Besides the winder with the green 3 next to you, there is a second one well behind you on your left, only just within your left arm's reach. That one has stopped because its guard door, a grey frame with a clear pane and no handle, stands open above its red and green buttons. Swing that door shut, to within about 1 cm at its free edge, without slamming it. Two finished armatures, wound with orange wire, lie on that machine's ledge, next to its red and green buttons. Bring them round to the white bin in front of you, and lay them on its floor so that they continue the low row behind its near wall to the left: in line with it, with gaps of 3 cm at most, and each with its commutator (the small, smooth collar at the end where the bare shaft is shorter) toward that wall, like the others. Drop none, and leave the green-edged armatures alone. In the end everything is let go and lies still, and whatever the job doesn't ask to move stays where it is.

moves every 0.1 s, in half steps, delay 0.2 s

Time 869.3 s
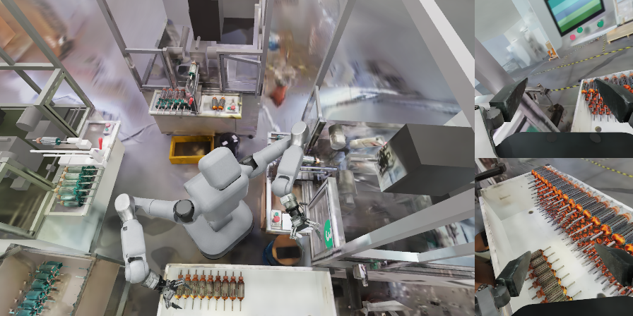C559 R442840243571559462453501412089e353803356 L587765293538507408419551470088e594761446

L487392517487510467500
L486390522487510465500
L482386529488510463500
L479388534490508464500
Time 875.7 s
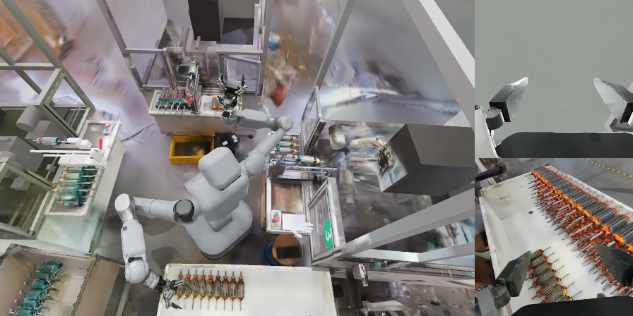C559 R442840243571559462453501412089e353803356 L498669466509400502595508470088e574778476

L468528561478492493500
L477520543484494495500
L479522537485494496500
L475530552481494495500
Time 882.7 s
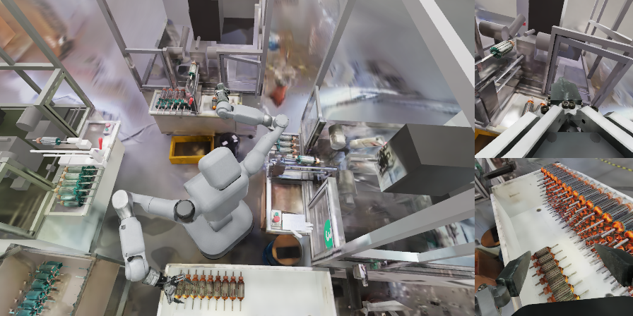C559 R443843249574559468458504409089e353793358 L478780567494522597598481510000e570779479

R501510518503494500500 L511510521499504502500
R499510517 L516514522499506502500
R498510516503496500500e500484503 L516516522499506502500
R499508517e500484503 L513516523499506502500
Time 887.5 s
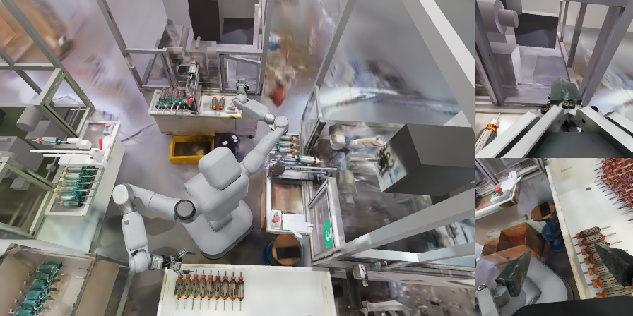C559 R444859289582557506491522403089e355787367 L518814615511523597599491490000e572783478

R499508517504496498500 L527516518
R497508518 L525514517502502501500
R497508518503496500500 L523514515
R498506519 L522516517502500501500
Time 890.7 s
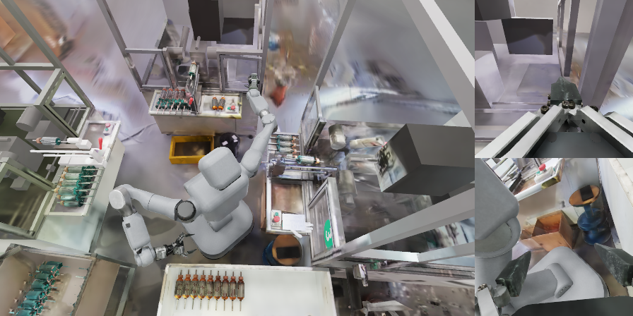C559 R441870320580548536518538409089e354781362 L539825647507516598600498493000e555790488

R496506515 L503498510
R497506513503496500500 L500496510
R497504513 L498498509502500501500
R498504509 L498500506
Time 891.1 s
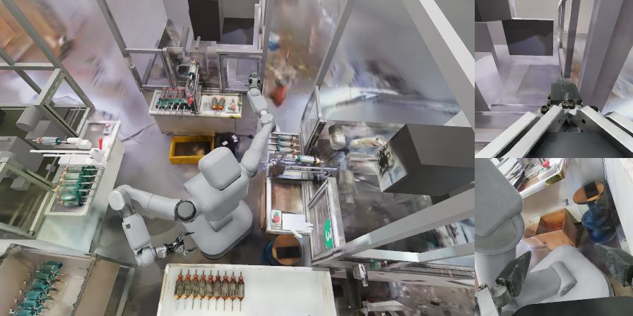C559 R440871323579548539520541411089e354780361 L539825649506516599600499494000e553791489

R498502509503498500500 L498500506
R497502510 L496498505
R495504509 L496498505
R495504509503498500500e499492489 L496500505
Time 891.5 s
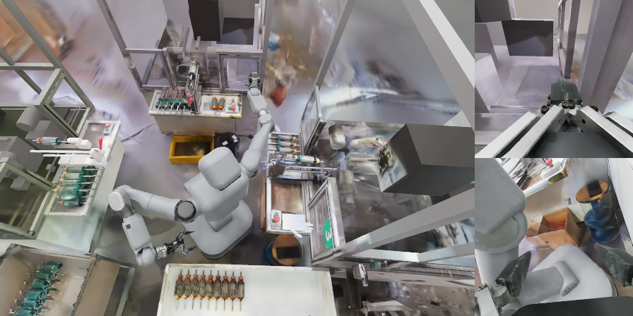C559 R440872324578547541521542412089e354780360 L539825650506515599600499494000e551791490

R496504512e498492486 L496500505502498501500
R496504512503496500500 L496500505
R497504510 L499498504
R497504510 L496498505
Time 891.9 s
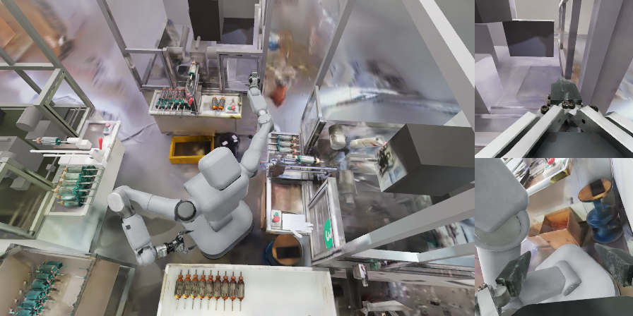C559 R440872326578546542522543412089e353779359 L540825651505515599600499495000e550792490

R497504510503498500500 L496500505
R498502506 L496500502
L496500499
L496500499
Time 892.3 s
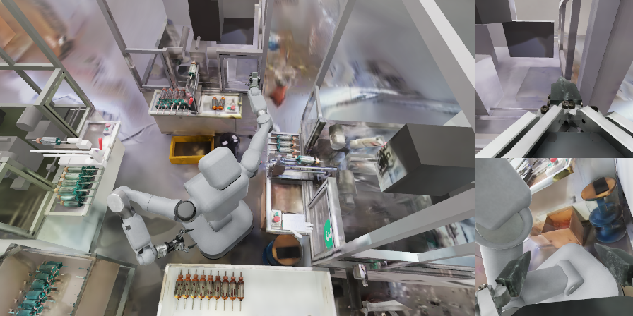C559 R439873328578545544524544413089e353779358 L540825652505514599600499495000e549792490

hold
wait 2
R499502504e500500497
R499506514507500498500e499500492
R497510533516502495500e496498479
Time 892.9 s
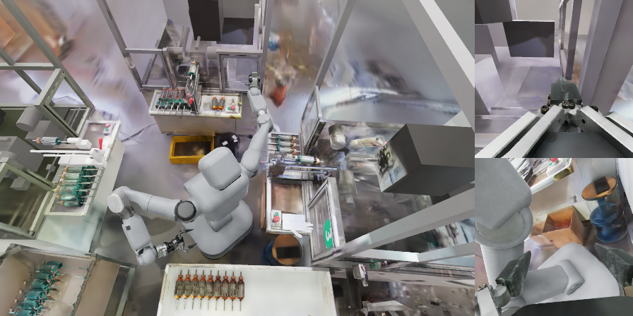C559 R439873328578545544524544413089e353779357 L539825652505514599600499495000e549792490

R494514551525504494500e496496469
R486520567534506496500e495496461
R479522583538506496500e495496451
R471522596544506499500e495496444
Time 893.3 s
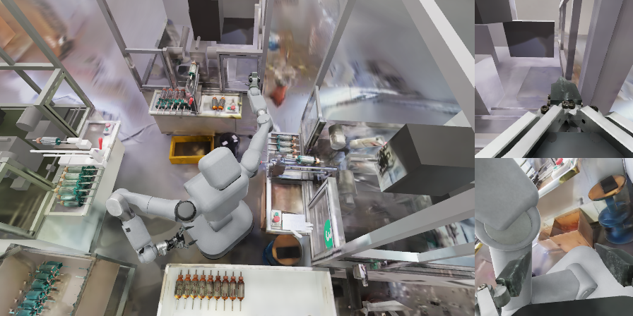C559 R439875335580536548524554419089e352779353 L539825652505514599600499495000e549792490

R459518610549506502500e496496436
R443514620550506508500e498496433
R428508629550506513500e501496430
R415498634551506516500e505500428
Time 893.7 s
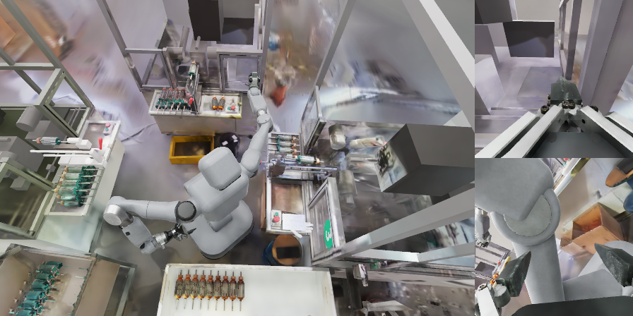C559 R433878354583520552521575438089e352779341 L539825652505514599600499495000e549792490

R399486634550504521500e507502425
R385474633548500527500e510502427
R372460626545496530500e514504430
R365446616541492532500e515504431
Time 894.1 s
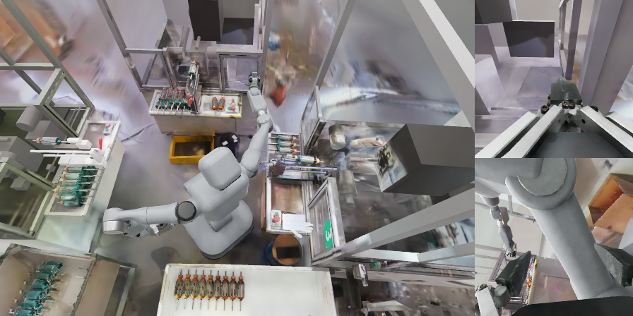C559 R416877379584511553509593465089e353779327 L539825652505514599600499495000e549792490

R362436601537490531500e516506437
R365428583532488530500e517506442
R373424566528486526500e517506448
R387428549522488524500e516506457
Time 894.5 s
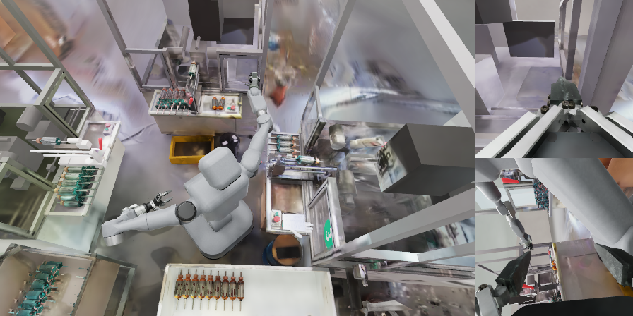C559 R390867400579513560490599491089e356780314 L539825652505514599600499495000e549792490

R406436534517488521500e514506465
R429448524515490514500e510504475
R457470513508494509500e507504485
R484488505e502502494
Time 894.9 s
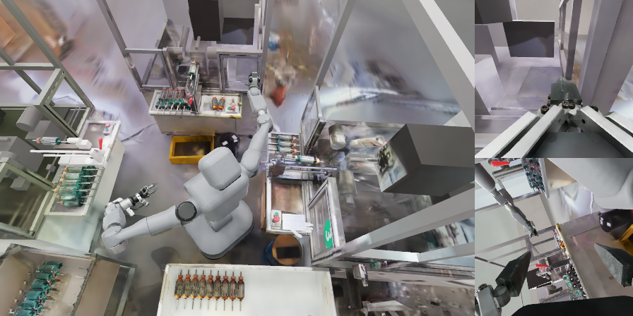C559 R370854409572516568475597503089e358781306 L539825652505514599600499495000e549792490

R497498500
hold
hold
hold
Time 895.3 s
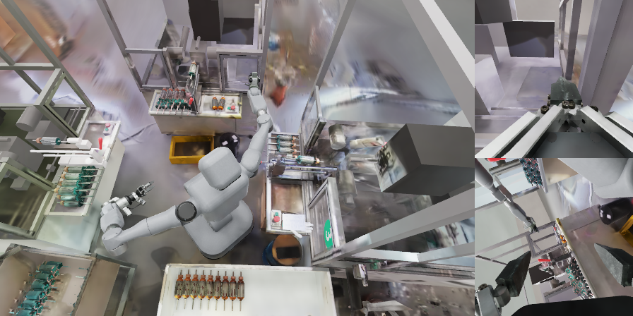C559 R366851410570516570472596505089e359781304 L539825652505514599600499495000e549792490

R500500503e499500502
R504498511501498498500e498502506
R509494522504498495500e497506508
R514492531505498491500e494510511
R515490542506494489500e493512515
R519490550505492486500e493514515
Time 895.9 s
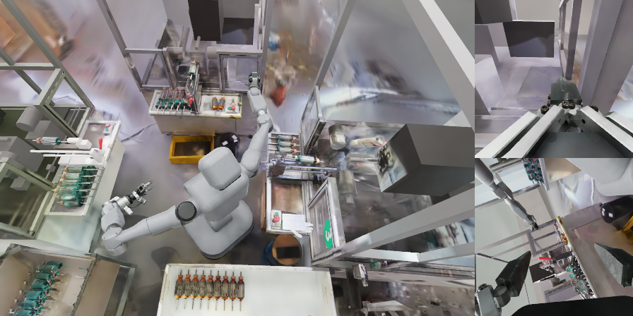C559 R367850413569514571475596506089e359782305 L539825652505514599600499495000e549792490

R525488557505492484500e492520517
R528486562507492480500e491526518
R532484567507490478500e491530521
R532486570505488474500e491534521
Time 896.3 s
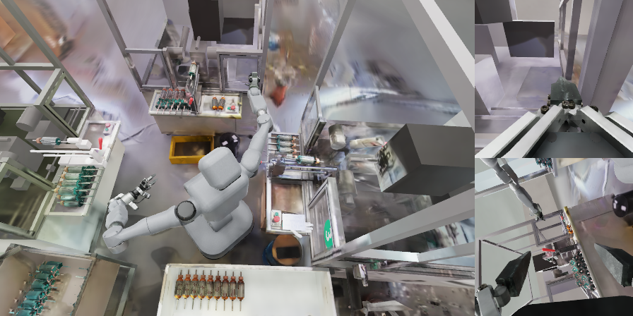C559 R369847424565503576484598509089e357785308 L539825652505514599600499495000e549792490

R534486571504488468500e494540521
R532488570502486464500e494546521
R530490569501484463500e497548518
R530492566499484459500e501554516
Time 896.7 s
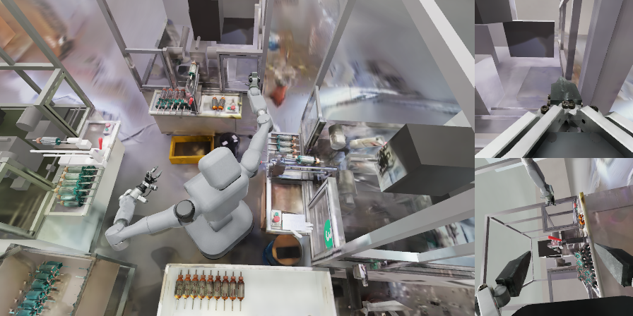C559 R374843438556488582503599512089e356793312 L539825652505514599600499495000e549792490

R528496565498486453500e503560515
R526500558496486449500e507566513
R523508553493486447500e514568505
R521512544490486444500e517568501
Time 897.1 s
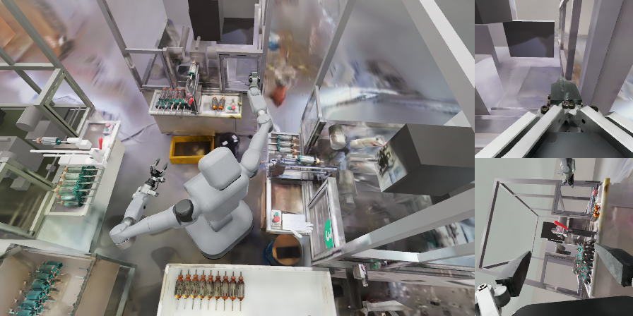C559 R377842452539475589532594513089e356803315 L539825652505514599600499495000e549792490

R519518537490488441500e522570497
R517522531489488439500e529572492
R515526524490490437500e533574487
R517528513492492435500e539572482
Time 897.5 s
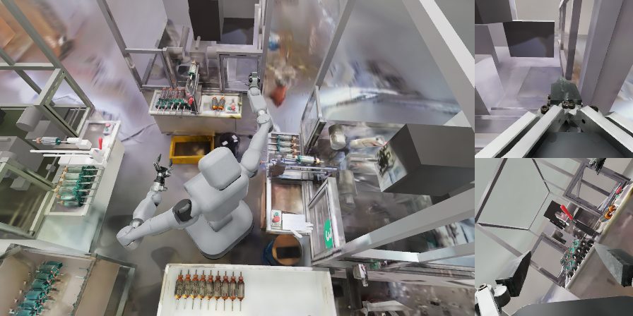C559 R379845461517470594566574511089e360816314 L539825652505514599600499495000e549792490

R515530507490492434500e543568477
R514532501492494435500e548562471
R513528493494496435500e552558469
R508528486496496436500e555554464
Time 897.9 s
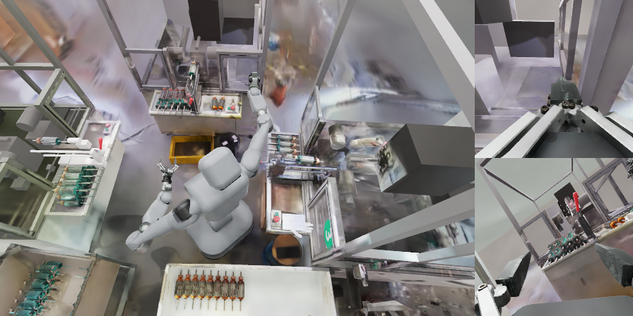C559 R381851464498475597592538512089e367830310 L539825652505514599600499495000e549792490

R507524480499494439500e558548461
R504520475500494442500e559542460
R502516471501496443500e560534455
R494512468503496447500e559528457
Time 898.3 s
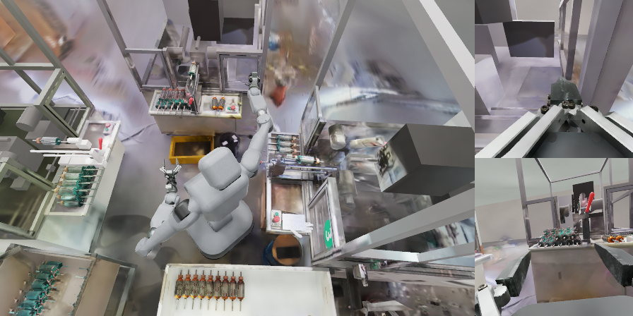C559 R383856462485481597599494514089e378839304 L539825652505514599600499495000e549792490

R492510464505494451500e557522458
R489506461507492455500e556518460
R488504463508494460500e553512460
R485502463507494465500e548508464
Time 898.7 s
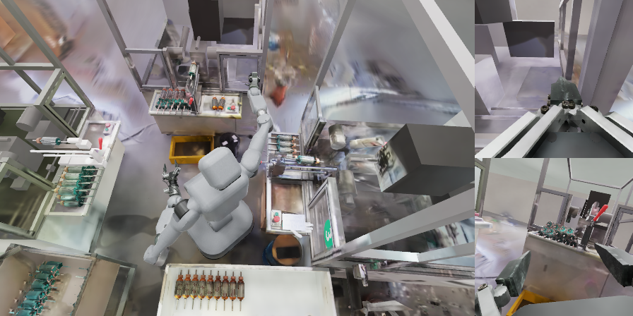C559 R382858455476486596589457516089e389844295 L539825652505514599600499495000e549792490

R484502465506494469500e544504466
R487500467506494472500e540502470
R485500471505494476500e534502476
R488498476505494484500e527500481
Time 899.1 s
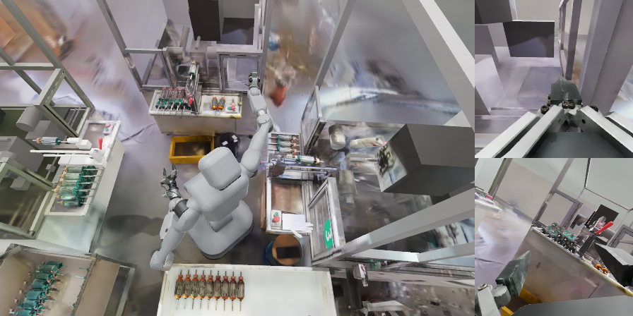C559 R379858449469488594575436517089e397846289 L539825652505514599600499495000e549792490

R491500483503496490500e520500487
R496500489503498492500e512500491
R498500496e505500496
hold
